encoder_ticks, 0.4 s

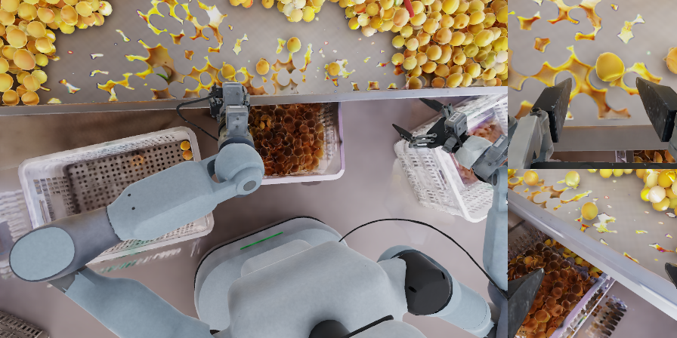R joints -133 51 109 123 51 -34 -51, 304 -447 531, 75 30 -59, 39 -92 3, 101. L joints -25 -59 64 -117 -126 11 -72, 525 -30 484, 70 -21 -69, -29 -96 0, 55. Camera 348 91 1318, -6 -13 -99, -34 -93 15
538,2623,3292,3446,2628,1661,1465,101,1763,1380,2778,713,616,2178,1225,55

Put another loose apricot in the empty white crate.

538,2623,3292,3446,2628,1661,1465,101,1753,1343,2808,764,604,2156,1242,56
